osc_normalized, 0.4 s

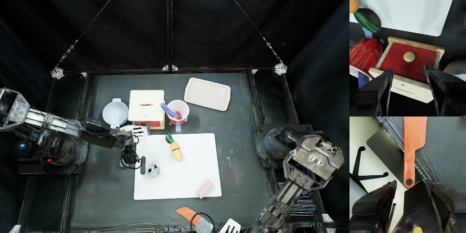R -343 -149 56, 10 14 -98, 81 -59 0, 47. L 75 124 99, 44 -34 -83, 4 93 -36, 50. Camera -239 9 919, 40 -3 -91, -3 -100 1

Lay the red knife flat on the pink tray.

[0.005, 0.020, -0.092, 0.000, 0.001, -0.006, -0.35, -0.002, 0.000, 0.001, 0.002, -0.001, -0.010, -0.44]
